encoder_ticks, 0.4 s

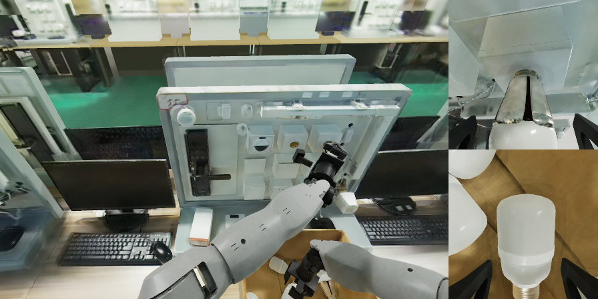R joints -43 -40 90 67 25 23 47, 471 -202 42, -16 23 -96, 60 79 9, 62. L joints 43 -2 -61 -68 115 -23 -12, 728 -296 483, 86 -50 -9, 0 -17 98, 88. Torso joints -77. Base. Camera 156 59 980, 77 1 -64, 1 -100 0
1555,1599,3072,2810,2332,2305,2579,62,2536,2028,1354,1280,3361,1782,1916,88,-77,0,0,2048

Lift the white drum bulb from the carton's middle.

1559,1605,3074,2800,2334,2309,2575,61,2506,2074,1344,1185,3349,1753,1886,90,-77,0,0,2048
